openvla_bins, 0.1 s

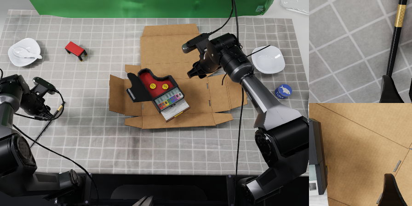R 169 -114 798, -1 12 99, 87 -49 7, 33. L -400 44 836, -3 41 91, 86 48 -19, 21. Camera 856, -2 -34 -94

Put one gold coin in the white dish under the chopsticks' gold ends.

117 131 127 128 126 129 87 128 128 128 128 128 128 54
